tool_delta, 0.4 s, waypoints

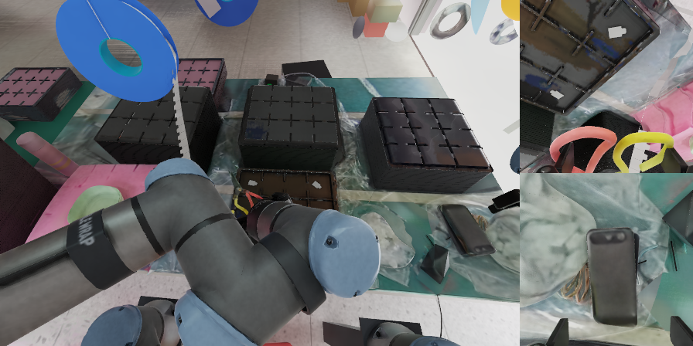R 645 582 234, 0 100 0, -100 0 -7, 87. L -55 463 189, -41 79 46, -80 -7 -59, 78. Camera 764, -4 84 54, 100 5 0

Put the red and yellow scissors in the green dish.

R500500500500500500501 L432609568500504500460
